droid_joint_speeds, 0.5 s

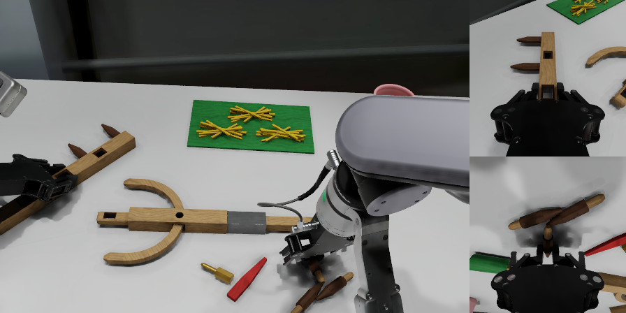R joints 76 31 -100 -87 -48 -35 53, 468 -107 16, 25 6 -97, -25 97 0, 12. L joints -64 48 96 -59 -69 1 -25, 601 244 22, 60 -56 -57, -68 -73 0, 24. Camera 89 35 577, 71 -6 -71, -3 -100 5

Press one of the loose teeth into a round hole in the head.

[0.05, 0.09, 0.08, -0.12, 0.16, 0.08, 0.08, 1.00, -0.09, 0.10, -0.02, -0.17, -0.01, 0.12, 0.01, 1.00]
